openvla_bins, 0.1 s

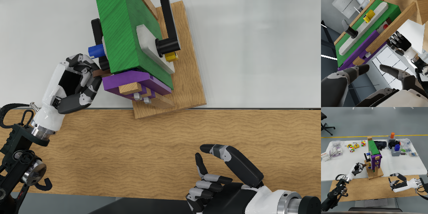R 64 71 645, -61 -72 32, -31 59 74, 17, tips -4 117 203, -4 155 208, -13 120 143, -34 125 144, -52 130 146. L -113 -61 744, 85 -21 -48, -14 -98 17, 10, tips 10 120 204, 12 152 207, 20 119 144, 41 125 145, 59 131 146. Camera 859, -21 -8 -97

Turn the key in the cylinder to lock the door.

128 128 128 128 128 128 58 128 128 128 128 128 128 128 128 128 128 128 128 128 128 128 129 128 128 128 128 128 0 128 128 128 128 128 128 128 128 128 128 128 128 128 128 128
